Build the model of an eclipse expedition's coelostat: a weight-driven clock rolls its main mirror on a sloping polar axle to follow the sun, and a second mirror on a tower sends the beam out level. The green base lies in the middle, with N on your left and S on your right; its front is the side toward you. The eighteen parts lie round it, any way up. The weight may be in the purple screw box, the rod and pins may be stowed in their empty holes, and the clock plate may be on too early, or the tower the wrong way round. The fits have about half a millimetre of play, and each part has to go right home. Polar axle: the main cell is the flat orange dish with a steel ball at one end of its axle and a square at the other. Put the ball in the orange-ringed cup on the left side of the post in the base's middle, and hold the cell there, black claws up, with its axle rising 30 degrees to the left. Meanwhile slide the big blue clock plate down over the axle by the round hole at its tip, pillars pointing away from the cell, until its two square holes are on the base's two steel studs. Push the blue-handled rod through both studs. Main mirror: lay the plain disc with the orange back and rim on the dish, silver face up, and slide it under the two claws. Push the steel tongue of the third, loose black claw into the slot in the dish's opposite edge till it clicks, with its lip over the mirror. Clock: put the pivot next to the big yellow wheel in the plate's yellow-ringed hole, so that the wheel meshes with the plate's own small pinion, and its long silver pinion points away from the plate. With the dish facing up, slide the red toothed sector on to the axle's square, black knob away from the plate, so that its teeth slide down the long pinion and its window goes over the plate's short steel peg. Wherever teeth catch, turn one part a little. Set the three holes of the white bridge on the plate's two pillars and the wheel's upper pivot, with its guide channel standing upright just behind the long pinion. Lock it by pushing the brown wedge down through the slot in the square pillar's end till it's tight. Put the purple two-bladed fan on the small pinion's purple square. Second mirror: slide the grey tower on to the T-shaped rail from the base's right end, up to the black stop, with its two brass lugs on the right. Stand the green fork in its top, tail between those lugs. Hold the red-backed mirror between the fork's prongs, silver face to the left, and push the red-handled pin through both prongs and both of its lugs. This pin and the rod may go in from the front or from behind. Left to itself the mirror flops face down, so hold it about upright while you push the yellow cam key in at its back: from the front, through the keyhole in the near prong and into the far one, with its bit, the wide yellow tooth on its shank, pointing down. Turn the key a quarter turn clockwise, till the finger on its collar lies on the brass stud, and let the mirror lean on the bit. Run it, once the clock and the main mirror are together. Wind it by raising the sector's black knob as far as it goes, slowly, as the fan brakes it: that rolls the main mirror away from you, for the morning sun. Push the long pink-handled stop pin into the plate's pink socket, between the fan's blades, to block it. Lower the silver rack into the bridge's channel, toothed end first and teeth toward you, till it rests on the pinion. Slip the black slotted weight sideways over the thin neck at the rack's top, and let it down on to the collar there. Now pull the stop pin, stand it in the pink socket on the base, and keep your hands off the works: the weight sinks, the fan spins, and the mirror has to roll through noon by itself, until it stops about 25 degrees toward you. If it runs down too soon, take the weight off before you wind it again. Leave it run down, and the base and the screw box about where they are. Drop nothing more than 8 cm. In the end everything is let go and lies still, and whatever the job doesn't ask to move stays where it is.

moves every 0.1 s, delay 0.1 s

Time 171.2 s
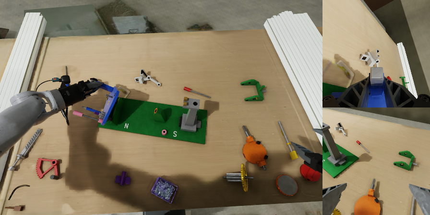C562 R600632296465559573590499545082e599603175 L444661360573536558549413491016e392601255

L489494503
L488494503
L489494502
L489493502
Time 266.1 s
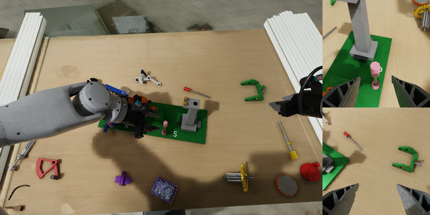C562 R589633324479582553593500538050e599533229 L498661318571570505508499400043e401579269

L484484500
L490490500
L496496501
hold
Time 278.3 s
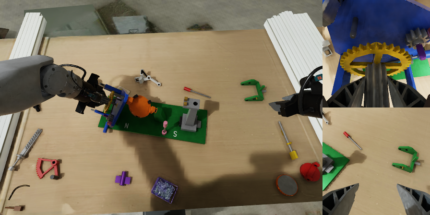C562 R589633324479582553593500538050e599533229 L445666345533591524462536415028e410557270

hold
L499502499
L499502499
L499502499
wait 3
L500501499
L502502499
L503502500
L503502500
L504502499
L505502499
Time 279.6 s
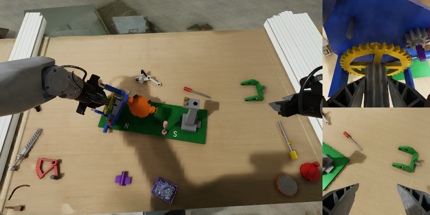C562 R589633324479582553593500538050e599533229 L445667345533591524463536414028e410558270

L500500500
L500500500500500500490
hold
hold
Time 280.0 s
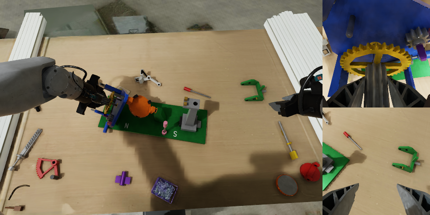C562 R589633324479582553593500538050e599533229 L445667345532591524463536414028e410558270

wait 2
L501498500
L501497500499501499490
L501496500
L500496501
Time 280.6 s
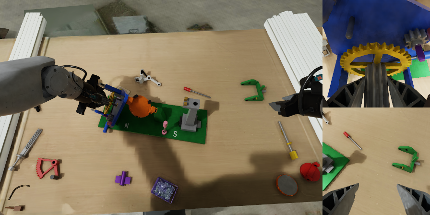C562 R589633324479582553593500538050e599533229 L445666344533591523463535414028e410558270

L500498501
L500498501
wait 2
L500499502
L499500502
hold
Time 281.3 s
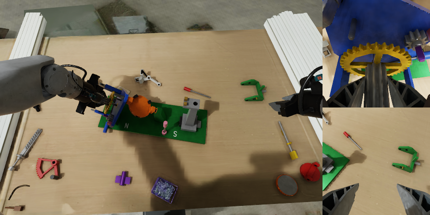C562 R589633324479582553593500538050e599533229 L445666345533591523463535414028e410557270

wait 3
L501501500
L503501500
L504502500
L504502500
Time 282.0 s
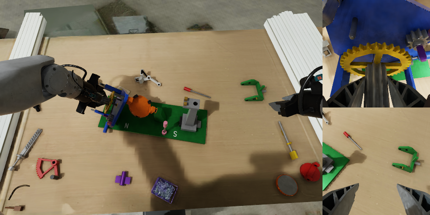C562 R589633324479582553593500538050e599533229 L445666345533591524463536414028e411558270

L504503499
L500500500
hold
hold
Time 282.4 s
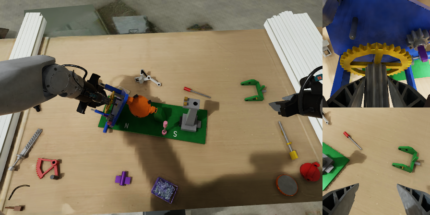C562 R589633324479582553593500538050e599533229 L445666345533591524463536414028e411558271

hold
hold
L498500500501499501490
L497500500501499502490
L497500500
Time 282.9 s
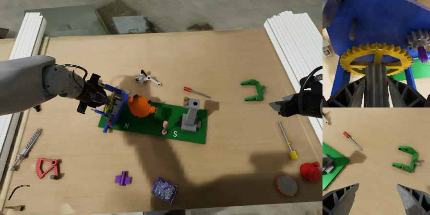C562 R589633324479582553593500538050e599533229 L445666345532591524463536414028e411558270

L498500500
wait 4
L500501500
L502502500
L503502499
L504503498
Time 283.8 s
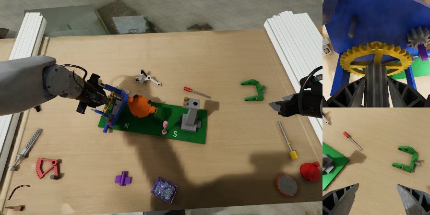C562 R589633324479582553593500538050e599533229 L445666345531592525463536414028e411557270

L504502499
L505503498
L506503498
L500500500500500500490
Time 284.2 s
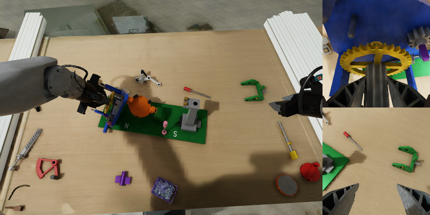C562 R589633324479582553593500538050e599533229 L445667345530592526463536414028e411557270

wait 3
L501499499
L501498498
L500497497
L500497497499501499490
L499498498
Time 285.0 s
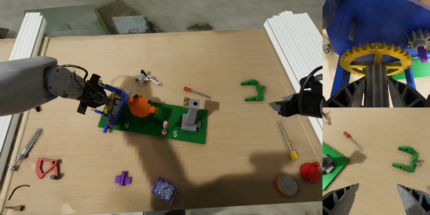C562 R589633324479582553593500538050e599533229 L445666345531592525463536414028e411557270

L498499501
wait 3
L501501500
L502502500
L503502500
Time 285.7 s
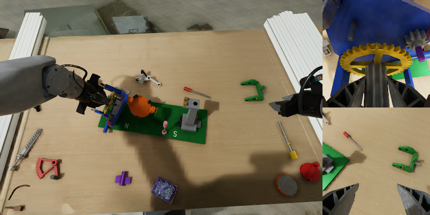C562 R589633324479582553593500538050e599533229 L445666344531592524462536414028e411557270

L504502500
L505502500
L505502499
L505503499
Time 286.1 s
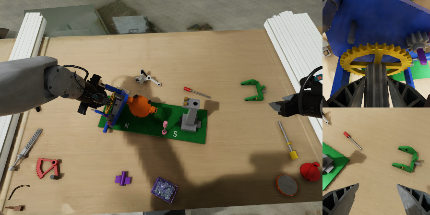C562 R589633324479582553593500538050e599533229 L446666344531592524463536414028e411557270

L505503499
L504503499
L504502499
L504502499
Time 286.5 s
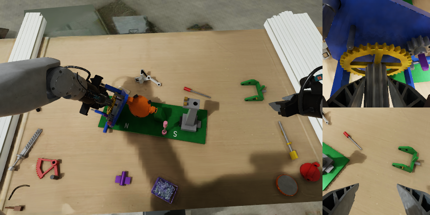C562 R589633324479582553593500538050e599533229 L447667344531592525463536414028e411557271

L504503499
L504503499
L504503499
L504503499
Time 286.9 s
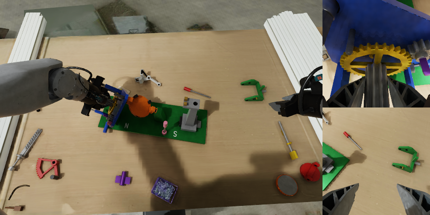C562 R589633324479582553593500538050e599533229 L448668344531592525463536414028e412557271

L504503499
L504503499
L504502499
L504502499
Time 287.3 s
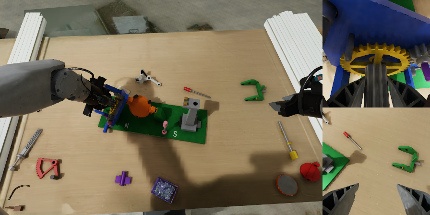C562 R589633324479582553593500538050e599533229 L450669344531592525463536414028e412557272

L504503499
L504503499
L500500500
hold
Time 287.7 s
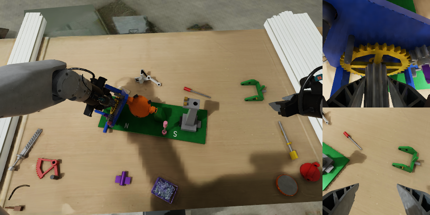C562 R589633324479582553593500538050e599533229 L450669344531592525463536414028e413557272

hold
hold
hold
L500501500500500500525
L500501500500500500525
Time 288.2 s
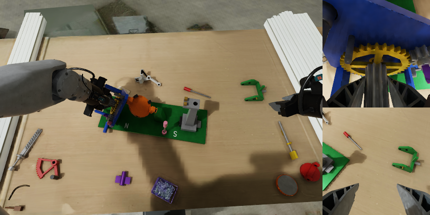C562 R589633324479582553593500538050e599533229 L450669344531592525462536414030e413557272

L500500500500500500521
hold
hold
hold
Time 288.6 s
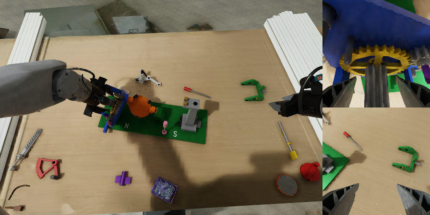C562 R589633324479582553593500538050e599533229 L450669344531592524462536414052e412557272

hold
L498495499
L496489497
L495485496
L495485496
L494483495
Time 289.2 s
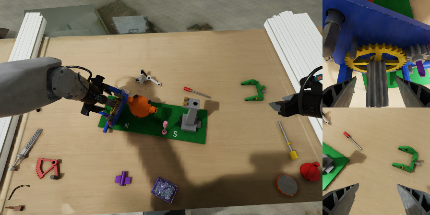C562 R589633324479582553593500538050e599533229 L449665343531592524462536414052e411555269

L493481494
L493480495
L493480495
L496488497
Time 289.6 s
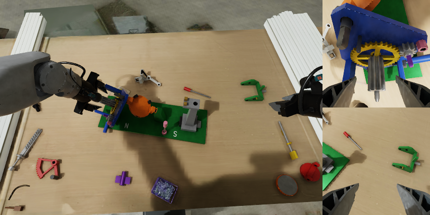C562 R589633324479582553593500538050e599533229 L446657341531592524462535414052e409552265

L499495499
hold
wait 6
L494481491497494501500
L489461482495489502500
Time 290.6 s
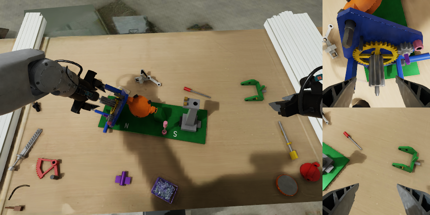C562 R589633324479582553593500538050e599533229 L445654339531592524464534413052e408550262

L493467491499493501500
L499487499
hold
hold
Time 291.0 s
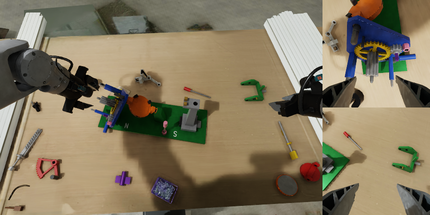C562 R589633324479582553593500538050e599533229 L443645335528593523470531410052e408546255

hold
L501504498499498500500e502499502
L505514490496495501500e509495505
L507528477493490503500e518489511
L502541463490485507500e526486515
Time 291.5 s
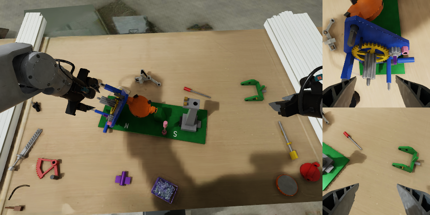C562 R589633324479582553593500538050e599533229 L444649333526594523476529407052e410544257

L489548449487480512500e533484517
L474548438486477517500e538485519
L457541427486477523500e542486518
L444528421486478528500e543488517
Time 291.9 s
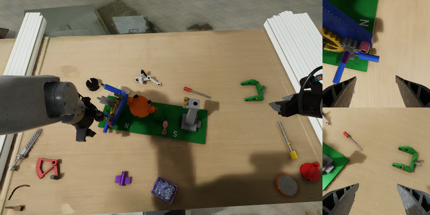C562 R589633324479582553593500538050e599533229 L438666313503599512504512401052e423539263

L438512421488481529500e541491514
L442499428490484528500e536494511
L452491442492488523500e528497508
L471491464494494514500e518498505
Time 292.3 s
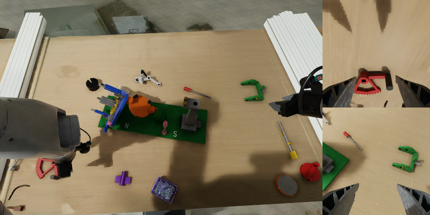C562 R589633324479582553593500538050e599533229 L415670284464593493529504404052e437535268

L488495485497498506500e508499502
L497499497
hold
hold
